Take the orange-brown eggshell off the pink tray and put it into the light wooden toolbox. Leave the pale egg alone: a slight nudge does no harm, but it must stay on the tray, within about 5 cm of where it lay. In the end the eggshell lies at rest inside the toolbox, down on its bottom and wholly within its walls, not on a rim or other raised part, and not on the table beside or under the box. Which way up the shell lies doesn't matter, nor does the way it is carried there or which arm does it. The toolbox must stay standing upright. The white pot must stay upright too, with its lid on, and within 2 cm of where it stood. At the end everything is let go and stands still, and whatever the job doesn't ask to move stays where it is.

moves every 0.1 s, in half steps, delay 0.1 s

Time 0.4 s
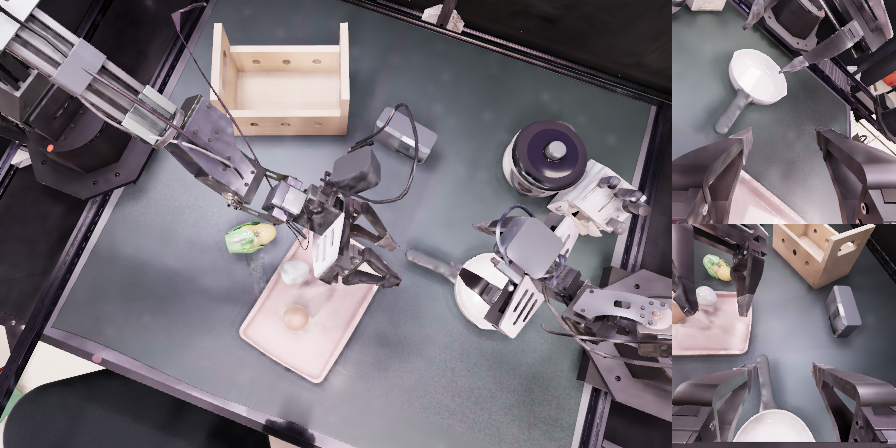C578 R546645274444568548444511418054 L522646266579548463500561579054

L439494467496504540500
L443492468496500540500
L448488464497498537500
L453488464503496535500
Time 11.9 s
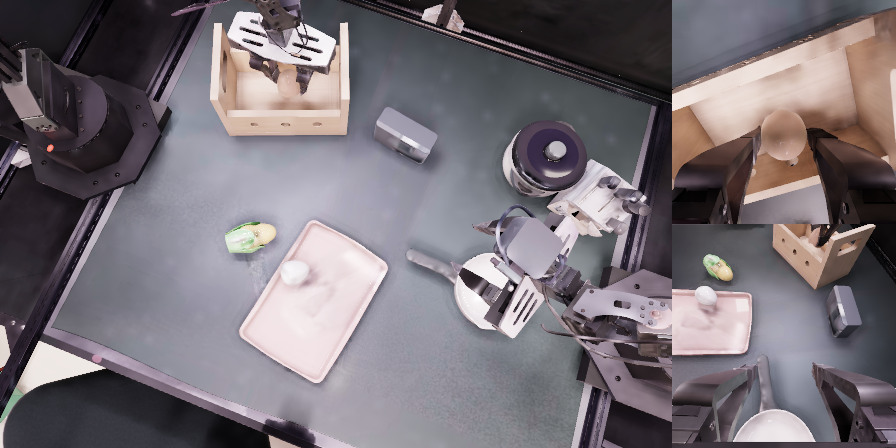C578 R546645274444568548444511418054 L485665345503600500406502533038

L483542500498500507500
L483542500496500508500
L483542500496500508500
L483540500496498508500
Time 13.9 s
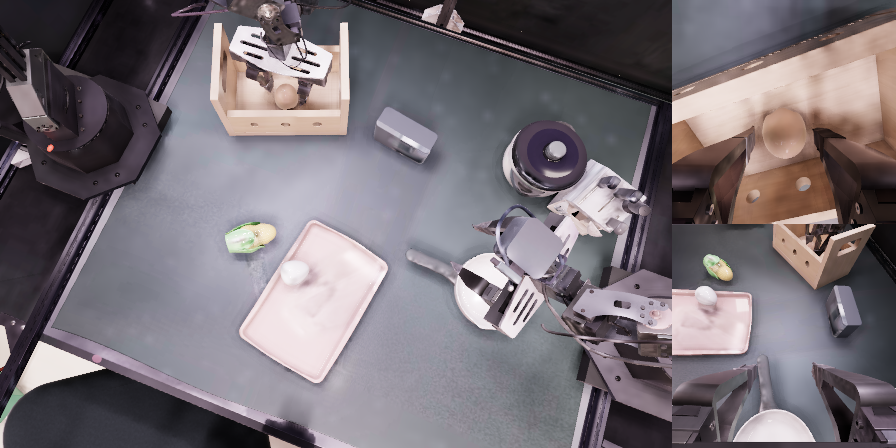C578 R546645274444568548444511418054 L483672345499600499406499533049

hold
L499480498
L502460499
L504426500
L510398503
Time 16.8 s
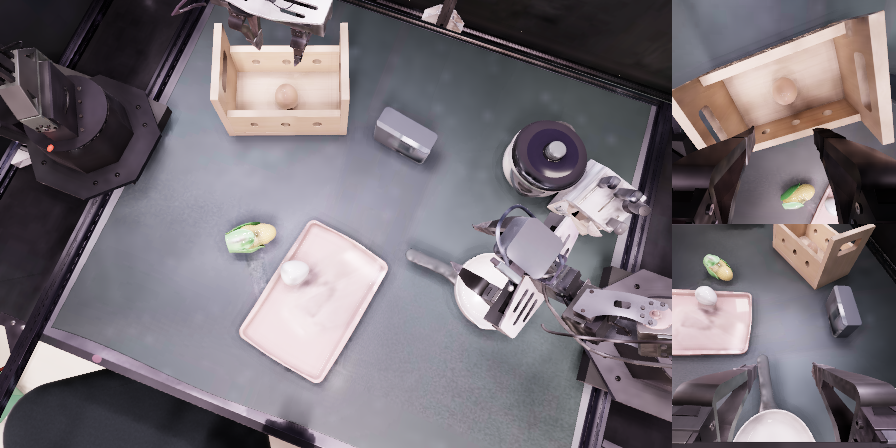C578 R546645274444568548444511418054 L483642345499600500406499533049

hold
hold
hold
hold
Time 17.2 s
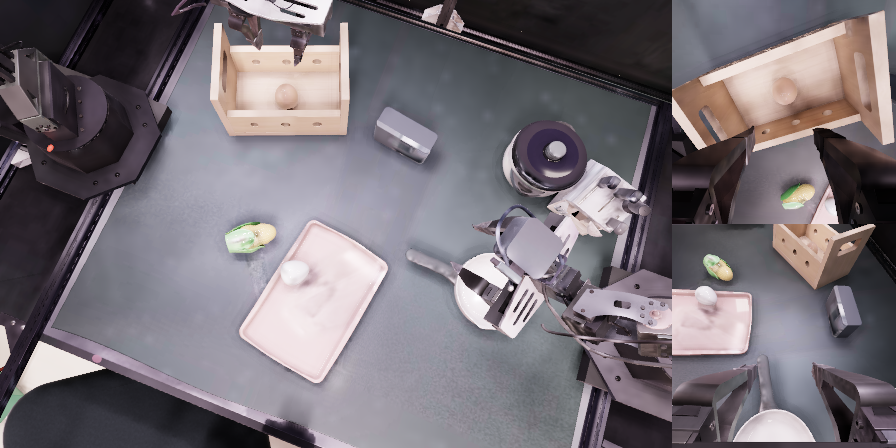C578 R546645274444568548444511418054 L483642345499600500406499533049

done
